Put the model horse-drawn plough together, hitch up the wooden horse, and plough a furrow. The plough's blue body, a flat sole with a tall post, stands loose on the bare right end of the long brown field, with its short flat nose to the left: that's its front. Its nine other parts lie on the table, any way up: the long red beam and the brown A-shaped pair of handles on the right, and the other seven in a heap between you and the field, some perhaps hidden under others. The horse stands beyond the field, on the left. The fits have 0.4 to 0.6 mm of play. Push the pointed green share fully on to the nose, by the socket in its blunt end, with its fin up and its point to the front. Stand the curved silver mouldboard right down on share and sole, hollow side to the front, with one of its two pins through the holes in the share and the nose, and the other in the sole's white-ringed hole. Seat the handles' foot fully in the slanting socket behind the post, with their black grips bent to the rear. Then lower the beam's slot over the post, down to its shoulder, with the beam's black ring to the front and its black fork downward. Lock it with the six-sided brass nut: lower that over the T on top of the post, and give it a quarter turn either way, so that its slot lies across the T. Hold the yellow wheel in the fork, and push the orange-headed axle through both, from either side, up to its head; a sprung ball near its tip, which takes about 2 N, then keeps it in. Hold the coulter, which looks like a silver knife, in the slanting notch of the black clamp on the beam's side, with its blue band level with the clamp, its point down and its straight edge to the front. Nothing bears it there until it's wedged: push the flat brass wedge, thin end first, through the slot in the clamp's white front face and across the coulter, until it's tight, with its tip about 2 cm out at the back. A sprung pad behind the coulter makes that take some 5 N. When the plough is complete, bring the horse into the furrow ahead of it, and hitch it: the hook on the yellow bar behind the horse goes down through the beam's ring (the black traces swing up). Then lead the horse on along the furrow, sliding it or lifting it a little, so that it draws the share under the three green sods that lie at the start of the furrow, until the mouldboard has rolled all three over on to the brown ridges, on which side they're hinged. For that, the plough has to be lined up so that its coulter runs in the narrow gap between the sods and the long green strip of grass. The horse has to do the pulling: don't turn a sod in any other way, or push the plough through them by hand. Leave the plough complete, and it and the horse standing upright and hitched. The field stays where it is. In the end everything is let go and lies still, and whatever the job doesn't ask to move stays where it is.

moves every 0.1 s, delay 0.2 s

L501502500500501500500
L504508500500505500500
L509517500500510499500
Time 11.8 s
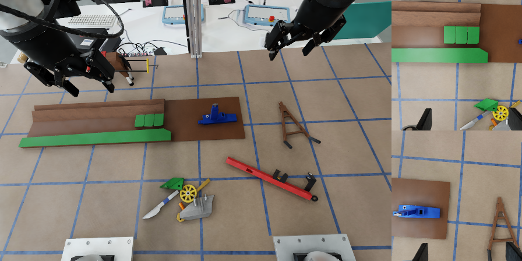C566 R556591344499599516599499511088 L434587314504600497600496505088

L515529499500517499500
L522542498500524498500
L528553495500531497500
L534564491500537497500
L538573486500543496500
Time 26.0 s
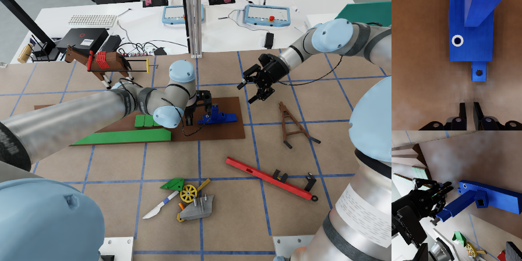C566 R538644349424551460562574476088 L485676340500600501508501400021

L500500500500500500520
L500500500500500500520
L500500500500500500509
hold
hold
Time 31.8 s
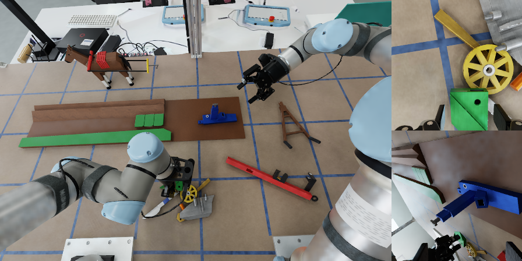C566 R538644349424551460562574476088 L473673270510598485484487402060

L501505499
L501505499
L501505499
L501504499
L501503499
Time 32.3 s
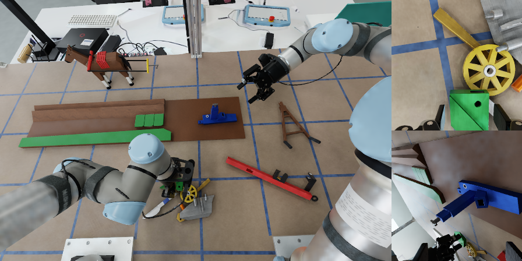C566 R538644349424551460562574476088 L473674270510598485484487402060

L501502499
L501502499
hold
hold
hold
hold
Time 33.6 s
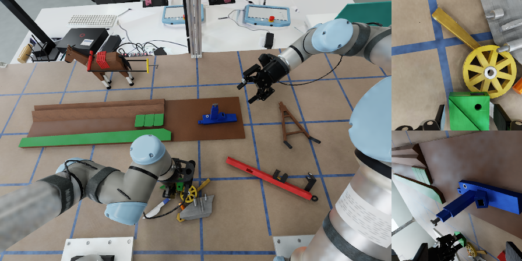C566 R538644349424551460562574476088 L474676269510598485484486402053

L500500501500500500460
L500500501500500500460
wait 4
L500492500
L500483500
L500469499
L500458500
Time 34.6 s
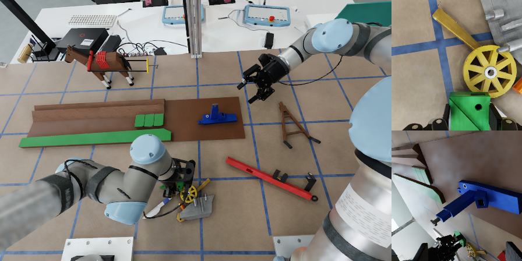C566 R538644349424551460562574476088 L474675270510598484484486402046

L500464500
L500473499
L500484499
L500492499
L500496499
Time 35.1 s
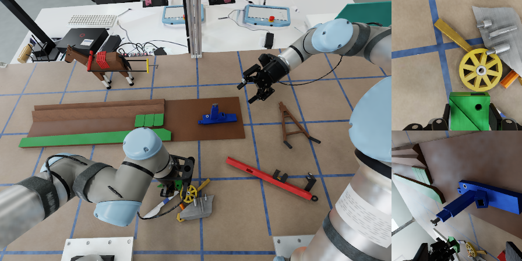C566 R538644349424551460562574476088 L474666270510598484484486402046

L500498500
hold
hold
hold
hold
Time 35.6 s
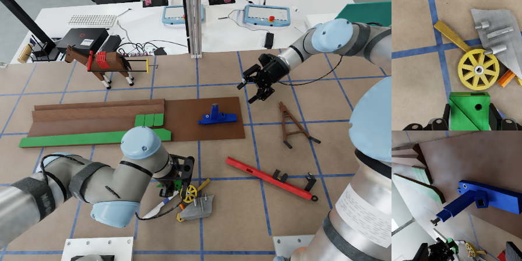C566 R538644349424551460562574476088 L474664270510598484484486402046

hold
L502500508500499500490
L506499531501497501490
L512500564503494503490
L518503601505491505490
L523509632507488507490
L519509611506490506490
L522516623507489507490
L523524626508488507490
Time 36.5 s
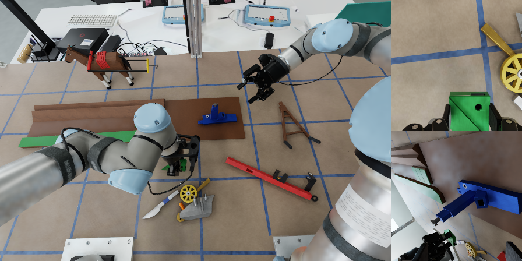C566 R538644349424551460562574476088 L478664291508599489491489401046

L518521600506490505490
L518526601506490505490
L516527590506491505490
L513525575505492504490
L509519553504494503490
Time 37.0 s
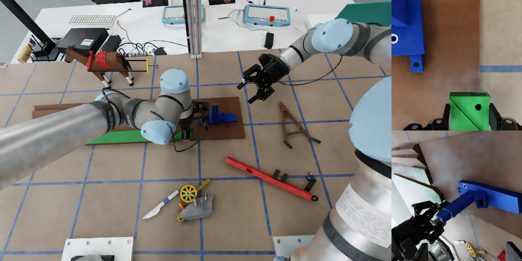C566 R538644349424551460562574476088 L484670325502600496503496400046

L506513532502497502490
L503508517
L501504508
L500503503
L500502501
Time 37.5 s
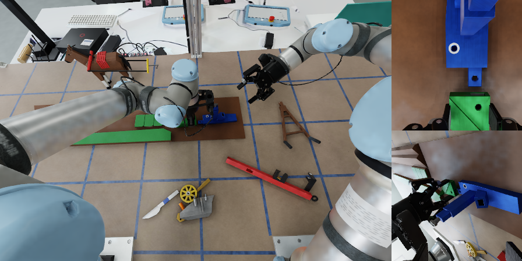C566 R538644349424551460562574476088 L487675340500600500508500400046

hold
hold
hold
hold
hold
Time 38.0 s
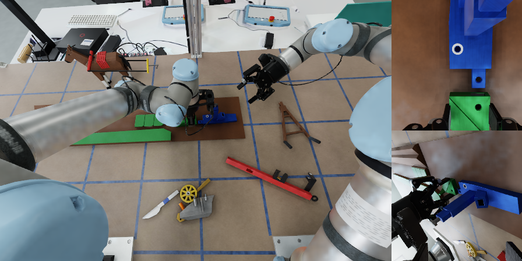C566 R538644349424551460562574476088 L487675341499600500508500400046

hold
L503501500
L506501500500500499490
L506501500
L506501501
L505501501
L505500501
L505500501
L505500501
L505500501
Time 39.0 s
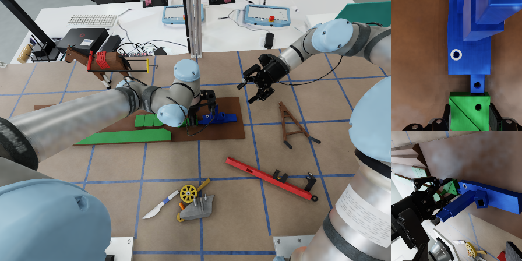C566 R538644349424551460562574476088 L488676340500600500508500400046

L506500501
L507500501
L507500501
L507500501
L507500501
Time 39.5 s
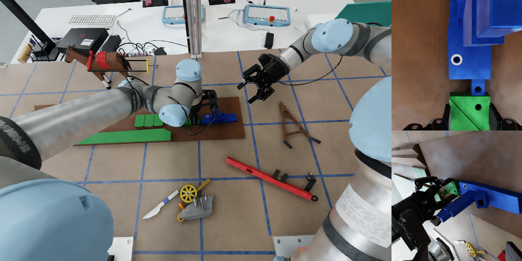C566 R538644349424551460562574476088 L490676341500600500508500400046

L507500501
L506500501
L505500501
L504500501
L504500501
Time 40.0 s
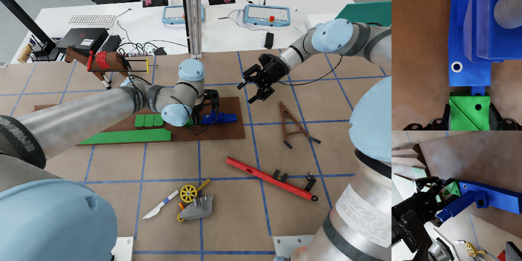C566 R538644349424551460562574476088 L492676341500600500508500400046

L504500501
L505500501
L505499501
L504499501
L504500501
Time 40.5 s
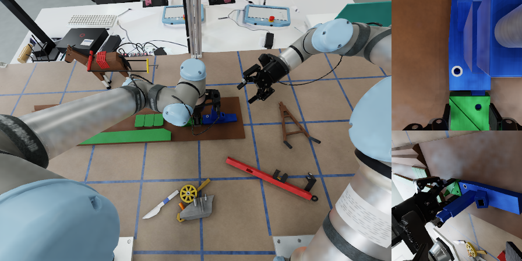C566 R538644349424551460562574476088 L493676341500600500508500400046

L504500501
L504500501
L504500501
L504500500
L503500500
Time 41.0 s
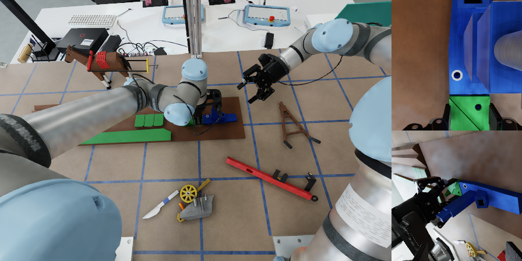C566 R538644349424551460562574476088 L494676341500600500508500400046

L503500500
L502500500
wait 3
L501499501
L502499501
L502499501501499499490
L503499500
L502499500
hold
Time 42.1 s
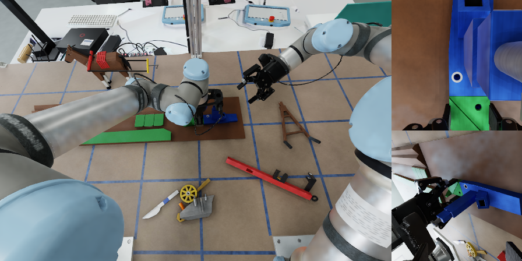C566 R538644349424551460562574476088 L495676341500600500508500400046

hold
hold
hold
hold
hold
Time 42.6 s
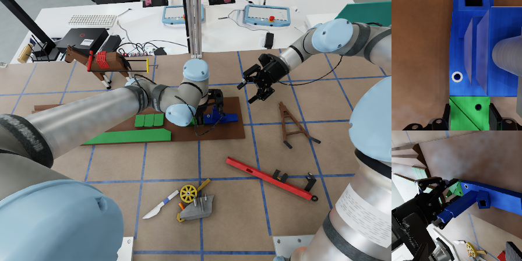C566 R538644349424551460562574476088 L496676341501600501509501400046

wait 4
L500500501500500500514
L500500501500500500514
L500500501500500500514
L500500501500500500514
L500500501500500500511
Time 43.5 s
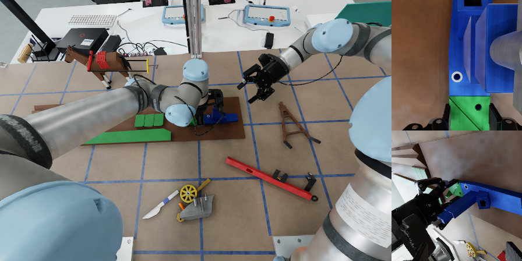C566 R538644349424551460562574476088 L496675341501600501509501400047

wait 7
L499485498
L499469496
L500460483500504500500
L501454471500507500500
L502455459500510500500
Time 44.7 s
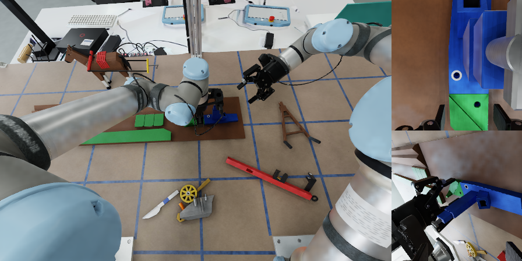C566 R538644349424551460562574476088 L495673341501600500509500400060

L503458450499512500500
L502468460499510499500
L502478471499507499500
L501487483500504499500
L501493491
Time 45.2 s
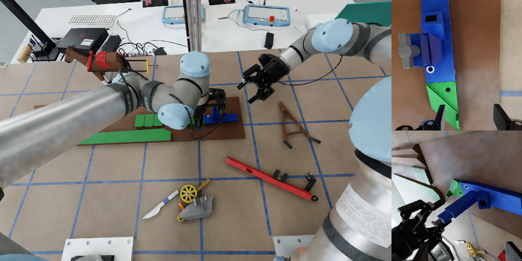C566 R538644349424551460562574476088 L496661331501600500501500400060

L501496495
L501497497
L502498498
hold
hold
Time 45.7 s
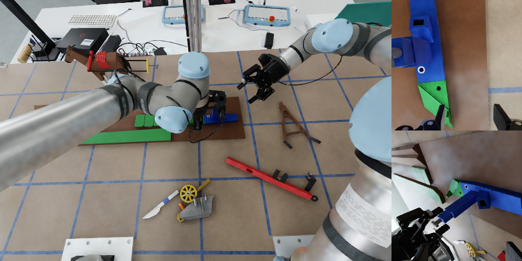C566 R538644349424551460562574476088 L496658327502600500497500400060

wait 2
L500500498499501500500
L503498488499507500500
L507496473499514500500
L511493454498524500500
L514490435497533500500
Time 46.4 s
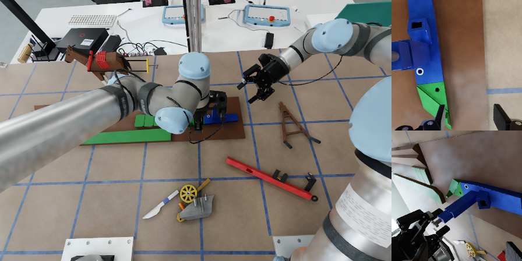C566 R538644349424551460562574476088 L496658326502600500495500400060

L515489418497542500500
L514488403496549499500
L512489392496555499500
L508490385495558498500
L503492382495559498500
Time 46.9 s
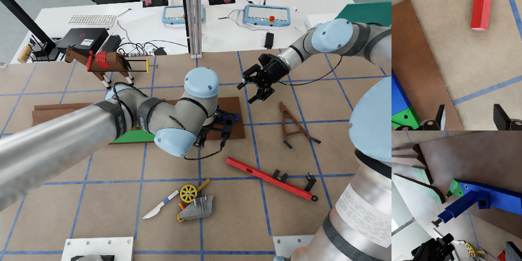C566 R538644349424551460562574476088 L501655306501600497461497408060

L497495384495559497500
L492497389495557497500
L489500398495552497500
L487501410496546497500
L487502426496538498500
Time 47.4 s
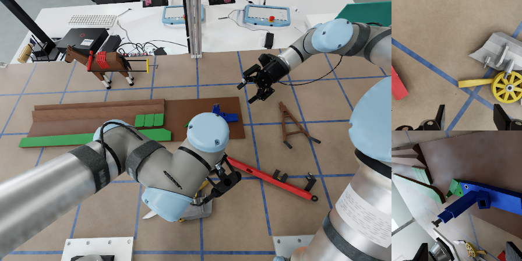C566 R538644349424551460562574476088 L502652272500600491415495447060

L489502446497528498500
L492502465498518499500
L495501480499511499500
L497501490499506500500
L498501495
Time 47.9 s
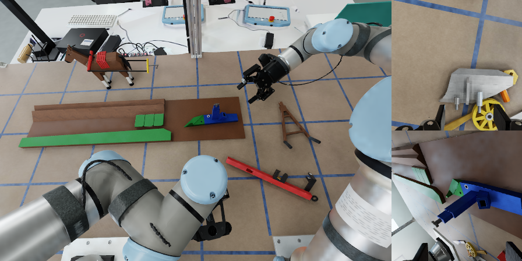C566 R538644349424551460562574476088 L499653252499599488402496480060

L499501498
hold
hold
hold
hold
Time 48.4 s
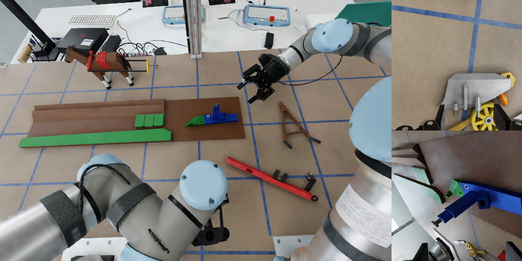C566 R538644349424551460562574476088 L498653250498599487401496485060

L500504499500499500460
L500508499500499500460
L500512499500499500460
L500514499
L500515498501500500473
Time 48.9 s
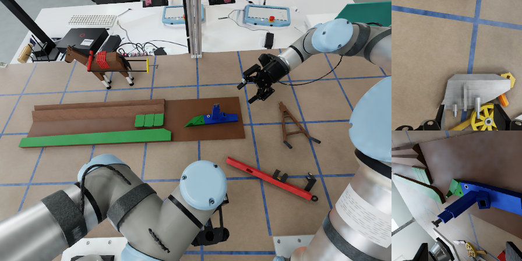C566 R538644349424551460562574476088 L498654249498599487401496485053

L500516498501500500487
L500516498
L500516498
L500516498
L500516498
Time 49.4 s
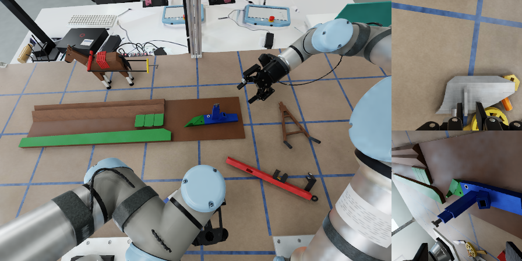C566 R538644349424551460562574476088 L498658249498599488401496485020

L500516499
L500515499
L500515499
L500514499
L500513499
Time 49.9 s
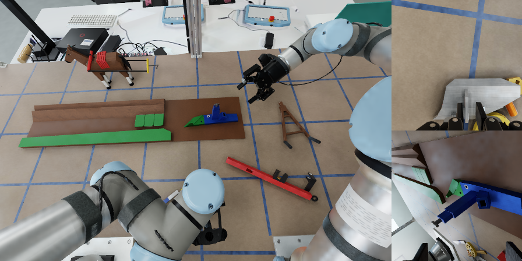C566 R538644349424551460562574476088 L498663248498599488401496485019

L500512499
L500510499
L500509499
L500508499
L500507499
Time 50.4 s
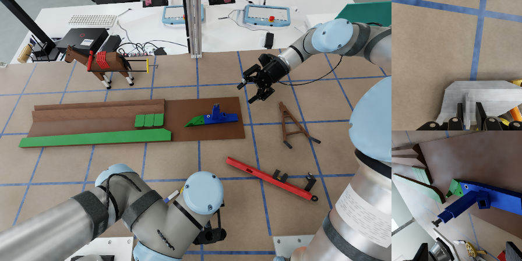C566 R538644349424551460562574476088 L498667248498599488401496485019

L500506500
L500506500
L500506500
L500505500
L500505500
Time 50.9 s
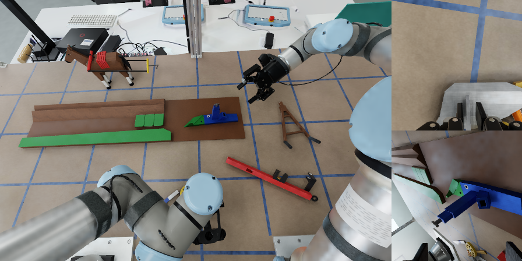C566 R538644349424551460562574476088 L498669248498599488401496485019

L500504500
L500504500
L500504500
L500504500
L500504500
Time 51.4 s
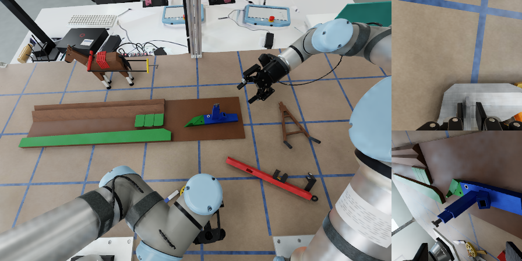C566 R538644349424551460562574476088 L498670247498599488401496485019

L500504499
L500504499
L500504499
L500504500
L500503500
